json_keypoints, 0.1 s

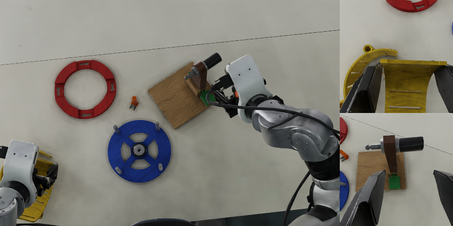R 348 -131 150, 69 33 -65, 45 -89 1, 51. L 221 240 96, 58 -16 -80, -27 -96 -1, 54. Camera 87 -5 919, 26 -2 -97, -6 -100 0
{"right": {"points": [265.8, -170.6, 227.7, 332.4, -98.9, 149.7, 364.0, -162.2, 150.6]}, "left": {"points": [151.3, 259.1, 191.6, 211.4, 204.7, 95.7, 231.2, 275.8, 96.3]}}

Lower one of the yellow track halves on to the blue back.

{"right": {"points": [266.0, -170.6, 227.6, 332.5, -98.7, 149.6, 364.3, -162.5, 150.5]}, "left": {"points": [150.5, 259.2, 216.5, 216.1, 224.0, 120.9, 224.5, 255.2, 120.7]}}
